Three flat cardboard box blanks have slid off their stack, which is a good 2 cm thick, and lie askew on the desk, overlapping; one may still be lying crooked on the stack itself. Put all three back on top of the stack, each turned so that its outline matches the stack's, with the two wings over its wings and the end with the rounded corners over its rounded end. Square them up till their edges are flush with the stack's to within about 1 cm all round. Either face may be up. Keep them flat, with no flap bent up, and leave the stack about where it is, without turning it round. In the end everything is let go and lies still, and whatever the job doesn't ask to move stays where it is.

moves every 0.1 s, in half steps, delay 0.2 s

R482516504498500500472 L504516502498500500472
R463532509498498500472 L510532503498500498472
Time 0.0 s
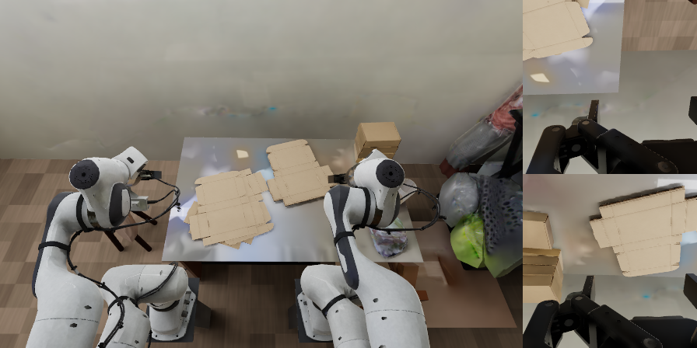C559 R581715375501589546400503496087e566669227 L402712375499586550400500498086e413672224

R433552516494498501474 L519556508494498499475
R421562521492498503484 L523566512492496497486
R417566521490496503494 L523570512490496497500
R420566523490496501500 L521566512490496497500
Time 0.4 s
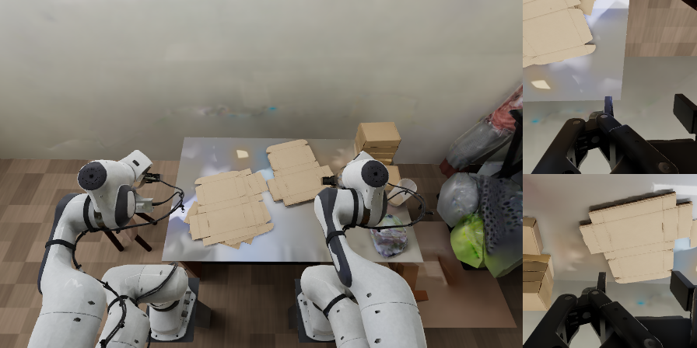C559 R570724377500591542400502495059e567666230 L405722376500589546400501497060e413670226

R419566519490496501500 L523566510490494495500
R417566521490496503500 L523568512490494495500
R419566521488494503500 L523568512488496497500
R417566521488494503500 L523568510488496497500
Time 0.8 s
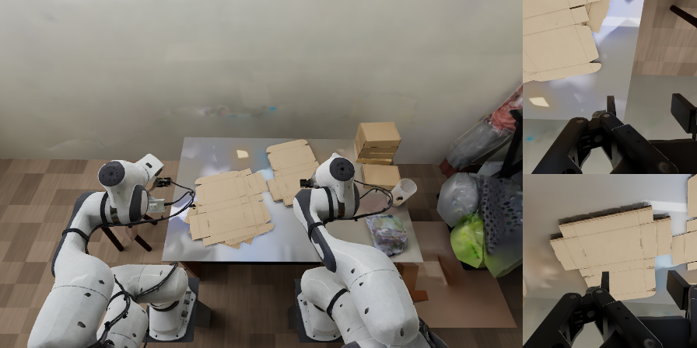C559 R551741381497594534400500490061e568656245 L410739378501593538400504492060e412662236

R416564521488496503500 L525566512488496495500
R417564521488496501500 L523568510490496495500
R419564521488496501500 L523568510488496495500
R416564521488496503500 L523568510488494495500
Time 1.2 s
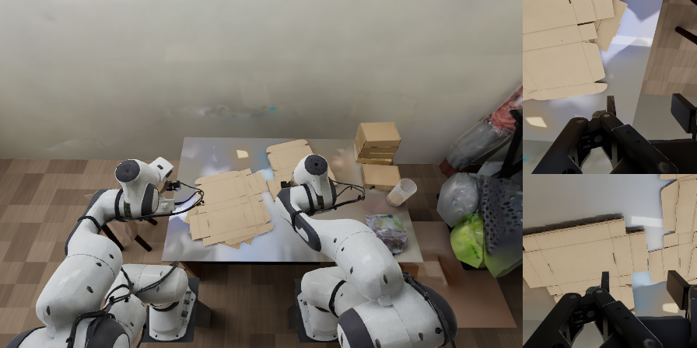C559 R534755385495597525401498486061e566647264 L414753379503596529401507489060e412653249

R417566519488494503500 L523568512488494495500
R417566519488494503500 L523568514488496497500
R418564523488496503500 L523568512488496497500
R420564523488496501500 L523566514490496495500
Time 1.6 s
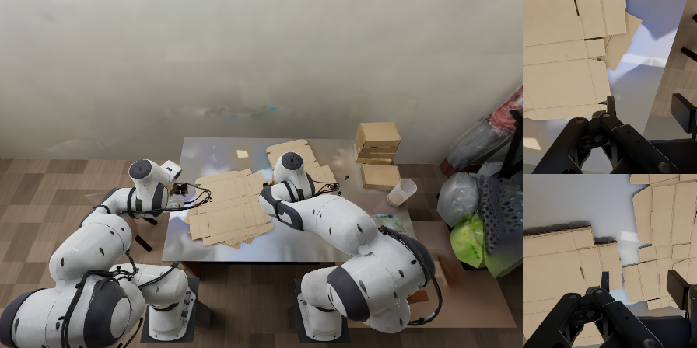C559 R519767388492598516402495483061e562644283 L418766381505598520401508485060e412647264

R419564521488496501500 L523568512490496495500
R419564521488496501500 L523568512488496495500
R420566523488496501500 L523568512488496495500
R418566523488496501500 L523566514490496495500
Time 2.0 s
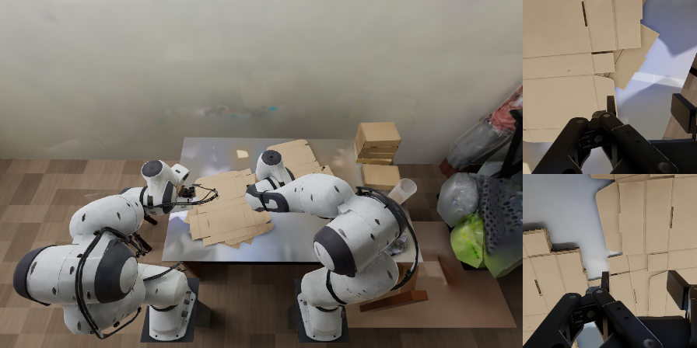C559 R502781392491599507402492480061e557647306 L423781382507599512402509481060e413644283

R417566521490496501500 L523568512490496497500
R419564521492496501500 L523568512490496497500
R435552518494496501500 L519556512494498497500
R451542516 L513544509
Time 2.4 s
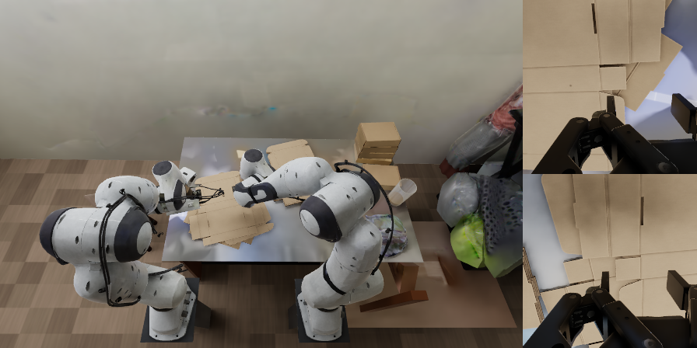C559 R485795395489599499403489478061e552656325 L427795384509600503403510477060e417645301

R479516510 L506518503
R492502503 L504504502
R502496500
R504498500
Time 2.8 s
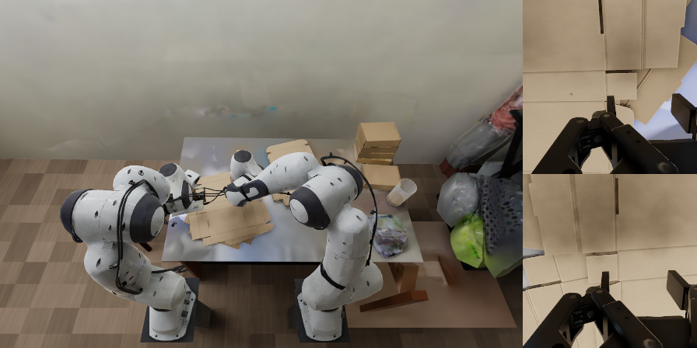C559 R478800397489599498403489477061e548661333 L429800385510599503403511477060e420647310

hold
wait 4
R512510503 L514510499
R523520506498498500500 L528518498500498500500
R525530508 L536528499
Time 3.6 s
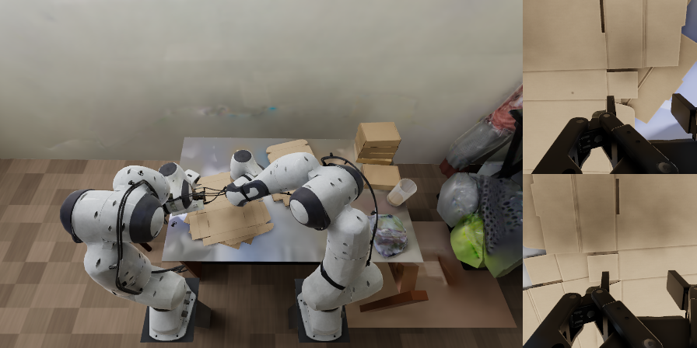C559 R480800397490599497403489477061e548662333 L430800385511599503403511477060e420648311

R519534506 L530532503
R510536503500498500500 L518532504500498500500
R508536503 L514532505
R502528504 L508526503
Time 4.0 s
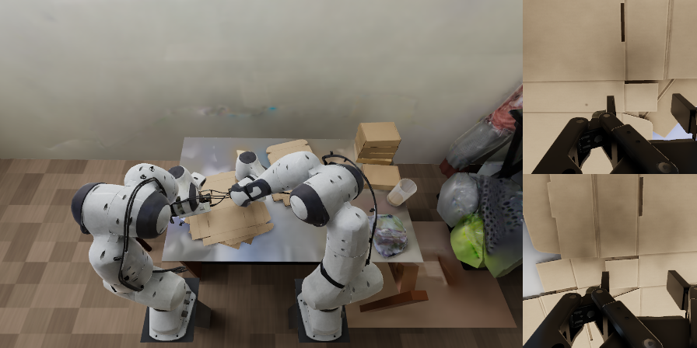C559 R485808398490599496404489476061e548664336 L436807384511599502404511475060e424650317

R496518502 L504520504
R494510501 L500512504
R496508502 L500510504
R498508504 L500510504
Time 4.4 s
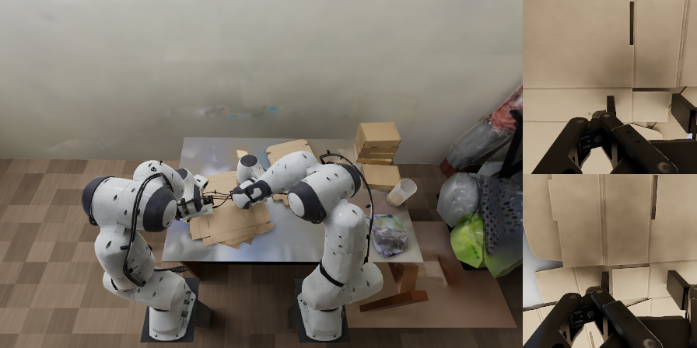C559 R485811398490599496404489476061e548666338 L437810384511599502404511475060e425651320

R498508504 L500508502
R498508502 L500508502
R498510502 L500506502
R498510502 L500506502
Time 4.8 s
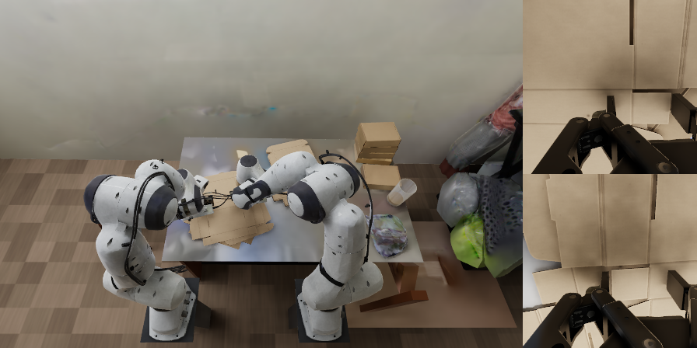C559 R485811398490599496404489476061e547666339 L437811384511599502404511475060e425652322

R498510502 L500504504
R498510502 L500504504
R498510502 L500504502
R498510502
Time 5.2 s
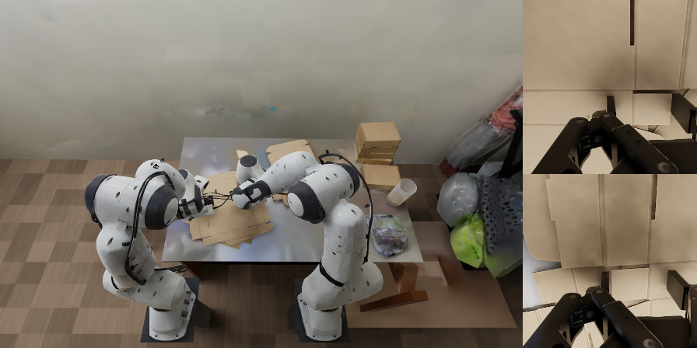C559 R485811398490599496404490476061e547666339 L437811384511599503404511475060e425652322

R498510502
R498510502
R498510502
R498510502
R498510502
R498510502
R498508502
R498508502
R498504502
R498500502
L502500502
L506500503
L508500503
L510500501
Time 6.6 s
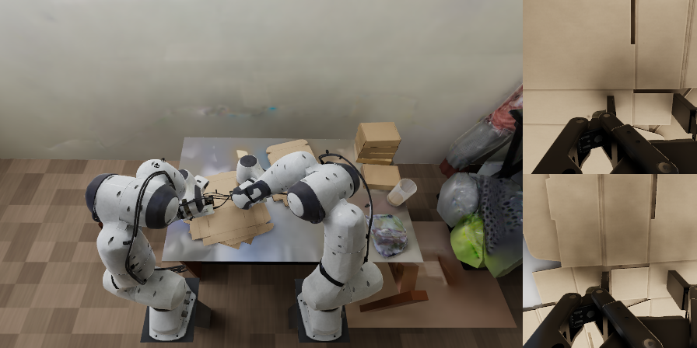C559 R485811398490599497404490476061e547666339 L438812385511599503404511475060e426653323

L510500501
R496502500 L510500501
R496502498 L508500501
R496502498 L508498501
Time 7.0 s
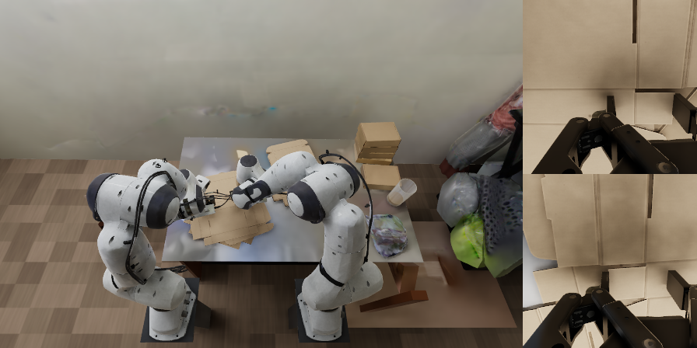C559 R485811398490599497404490476061e547666339 L439812385511599503404511475060e426653323

R496502498 L508498501
R496502498 L508498501
R496500498 L508498501
R496500498 L508498501
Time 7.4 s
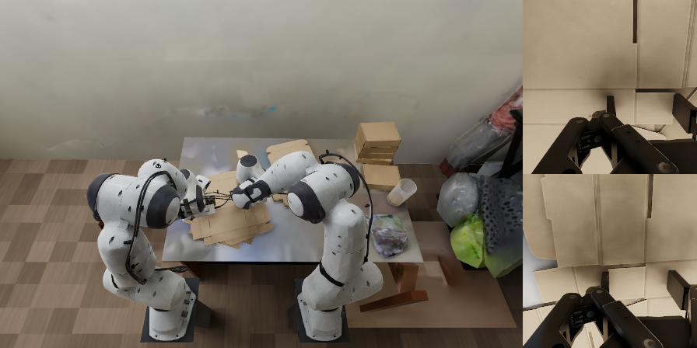C559 R485811398490599497404490476061e547666339 L439812385510599503404511475060e426653323

R496500498 L508498501
R496500498 L508498501
R496500498 L508498501
R496500498 L506498501
R496500498 L506498501
R496500498 L508498501
R496500498 L508498501
R494500499500498502500 L508498501
R492500497 L508498501
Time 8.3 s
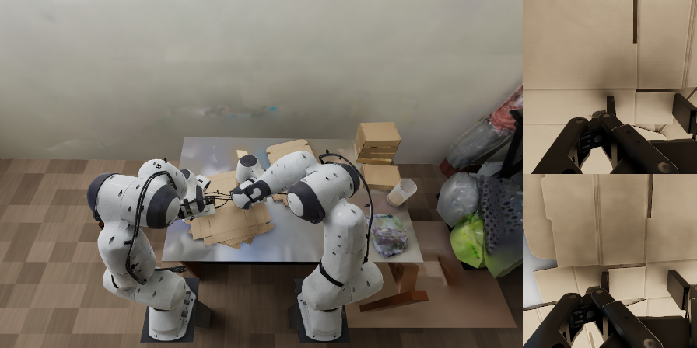C559 R485811398490599497404490476061e547666339 L439812385510599503404511475060e426653323

R492500497 L508498501
R492500497 L508498501
R492500497 L508498501
R492498497 L508496501
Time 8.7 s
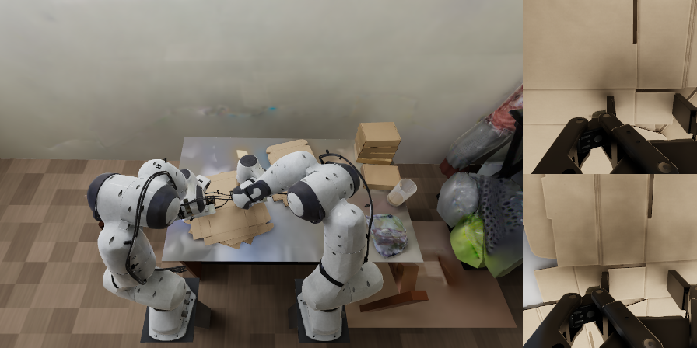C559 R485811399490599496404490475061e547666339 L439812385510599503404511475060e426653323

R492496497 L508494501
R492494497 L508492501
R492488497 L508486501
R492484497 L508482499
R492476495 L508476499
R492472495 L508474497
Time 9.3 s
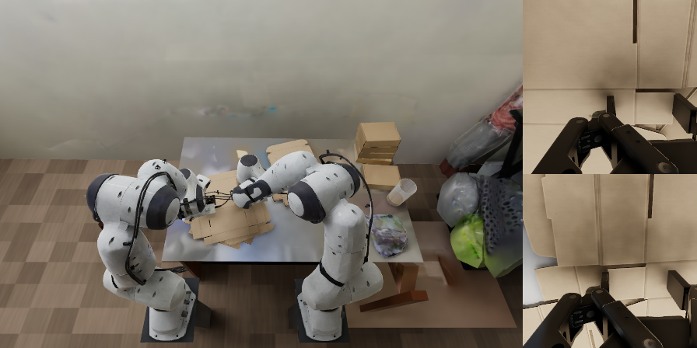C559 R485810399490599497404489475061e548665338 L439810385510599503404511475060e426652320

R492464495 L508466499
R491460493 L506462497
R489472493 L506474497
R489488493 L506490497
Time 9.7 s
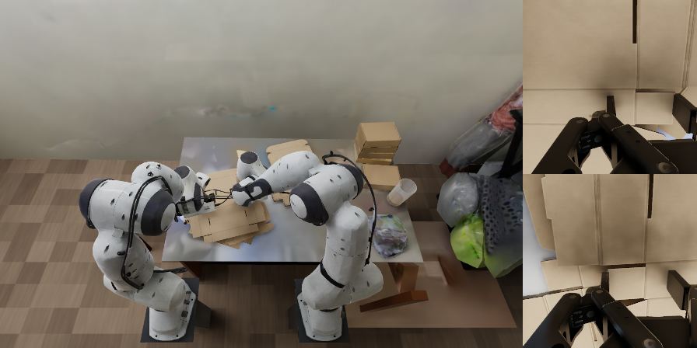C559 R485804399490599497404490475061e549663336 L439804385510599503404511475060e424650316

R492500495 L506502499
R492498497 L508500501
R492496497 L506498501
R490496497 L506498501
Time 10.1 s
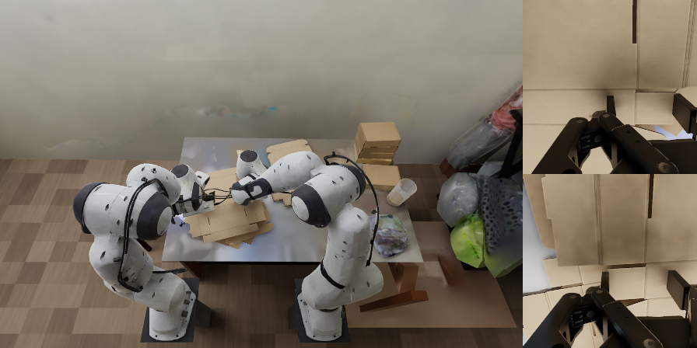C559 R485804399490599496404489475061e549662334 L439803385510599502404511475060e424649314

R490496497 L506498501
R490496497 L506498501
R490496497 L506498501
R490496497 L506498501
R490496497 L506498501
R490496497 L506498501
R490496497 L506498501
R502496502 L517498507
R513496509 L527498512
R532496517 L546498522
R540496523 L555500527
R555496529 L569500534500498500500
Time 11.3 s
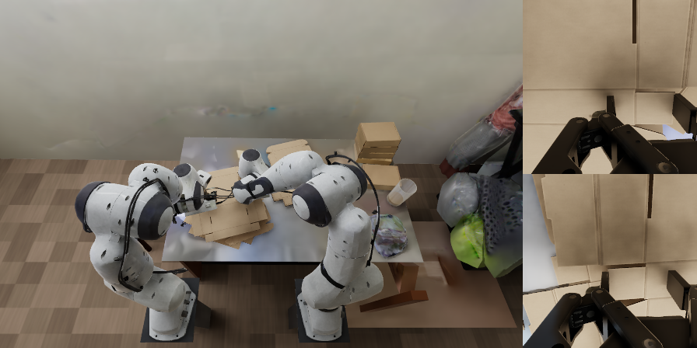C559 R491804402490599496404489475061e552662335 L445803388510599503404511475060e426650316

R561496533 L576500540
R567494534 L582498541
R565494535 L578498542
R563494535500498500500 L576498542
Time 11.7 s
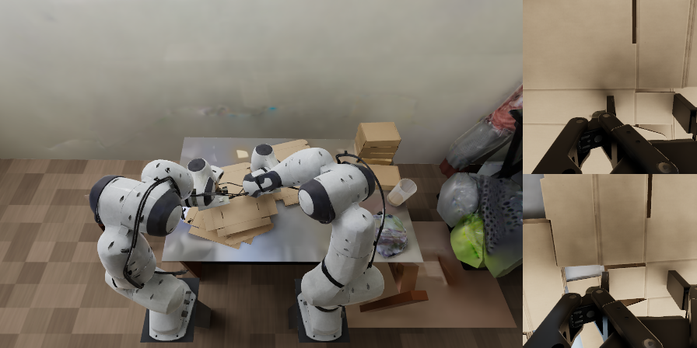C559 R506804410490599497404489475061e557662336 L460803396510599503404511475060e431653321

R563496535 L578500542
R563498535 L578500542
R563498535 L578500544
R561498535 L576498544
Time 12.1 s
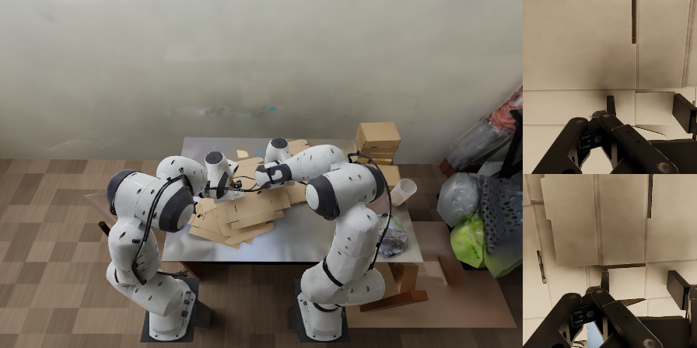C559 R519803417490599497404490474061e562662338 L473803403510599503404511474060e437657325

R561498537 L576498544500498500500
R561498537 L576498544
R563498535 L578498544
R563498535 L576498544
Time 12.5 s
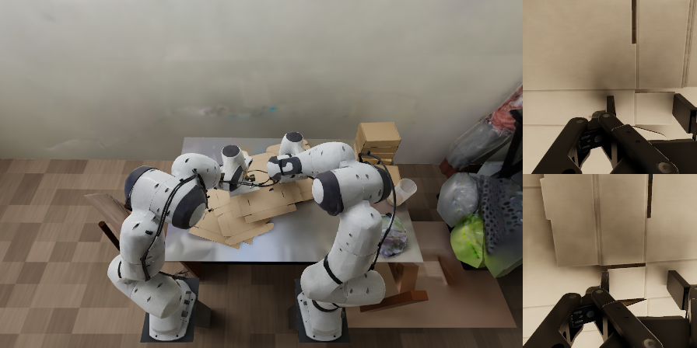C559 R537803427490599497404490474061e568664341 L491803412510599503404511474060e444663331

R563498535498498502500 L576498544
R561498537 L576500546
R563498537 L576500546
R553498532 L566498541
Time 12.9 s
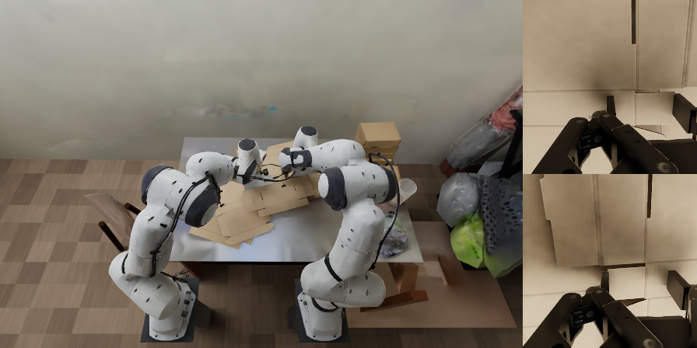C559 R550803434490599497404489473061e572667343 L504804419510599503404511474060e450669335

R544498524 L557496537
R527498516 L541496529
R519498510 L532498523
R502498504 L515498513
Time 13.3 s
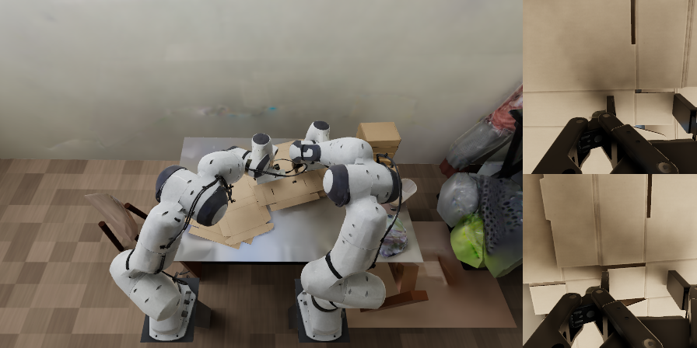C559 R563803441490599497404489473061e577670346 L517804426510599502404510474060e455676338

R494498499 L507498507
R490498495 L502496504
R490498495 L502496504
R490498495 L504496504
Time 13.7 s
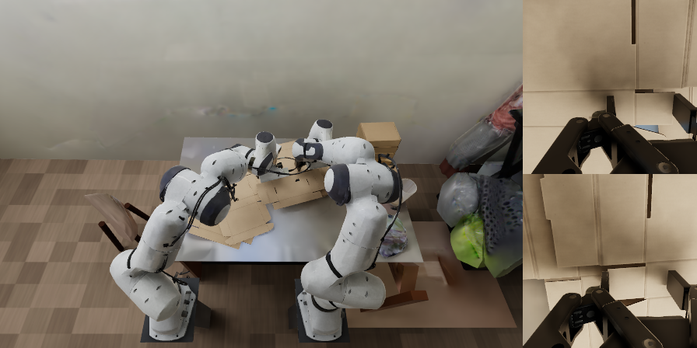C559 R564803442490599497404489473061e578671347 L518804427510599502404510474060e457679340

R490498495 L504496504
R490498495 L502496504
R490498495 L502496504
R490498495 L504496504
R490498495 L504496504
R490498495 L504496504
R490498495 L502496504
R490498495 L502496504
R498498498 L511498507
R504498502 L517498513
R515500509 L530500520
R521502512 L534502523
R530504518 L543502528
R534504521498500500500 L547504532500500498500
R532502519 L545502532
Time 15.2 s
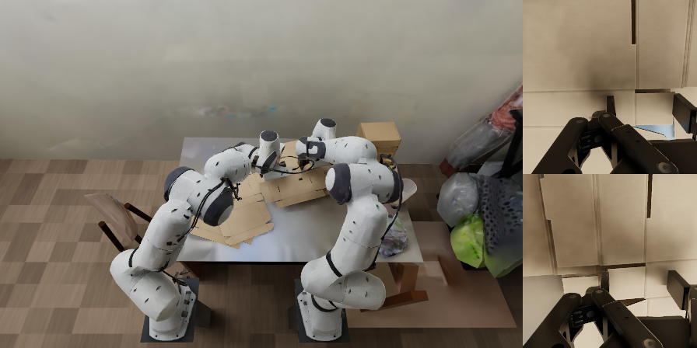C559 R571804445490599497404489473061e580673348 L525805430510599502404510474060e460684342

R525502516 L539502529
R517500509 L528500522
R510500505 L523498516
R500504500 L513502511
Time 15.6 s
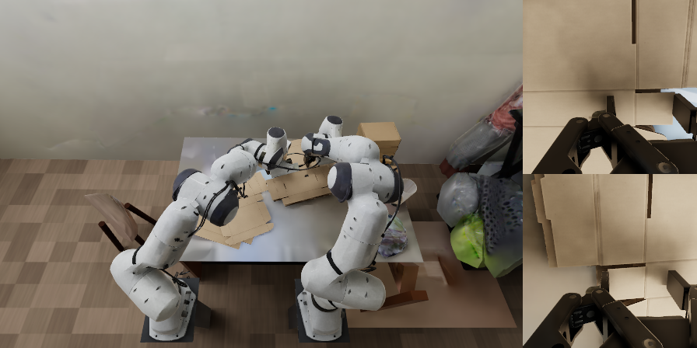C559 R577805449490599497404490473061e582676350 L531806434510599502404510474060e462691344

R494508497 L507504507
R490510495 L504504506
R492506497 L504502506
R492502497 L504500506
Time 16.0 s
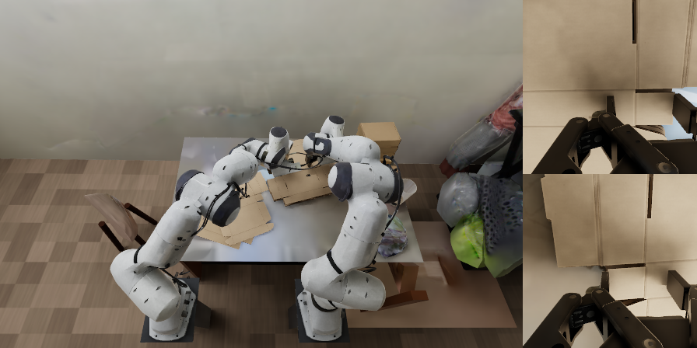C559 R578807449490599497404489473061e582677351 L532807435510600501404510474060e463693345

R492500497 L504498506
R492500497 L504498506
R492500497 L504496506
R492500497 L504496506
R492500497 L504496506
R492500497 L504496506
R492500497 L504496506
R492500497 L504496506
R492500497 L504496506
R492500497 L504496506
R492500497 L504496506
R492500497 L504496506
R496500498 L500496504
R500500500 L496496502
R504496500 L492492503
R508490501 L488490501
R508476501 L486478501
